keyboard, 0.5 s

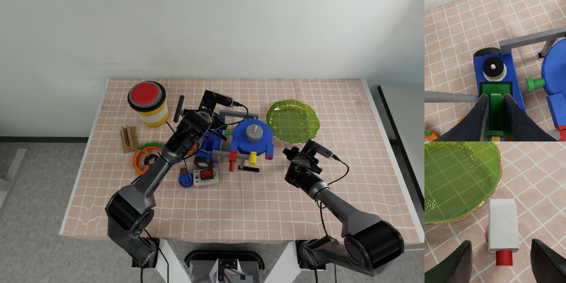R 335 817 369, 41 71 57, 80 1 -59, 50. L -25 659 444, 12 78 61, 93 12 -34, 11. Camera 947, -2 88 47, 100 2 0

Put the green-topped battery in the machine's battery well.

R> x1 L> a6 f71 s2 k7 q7 l2 x11
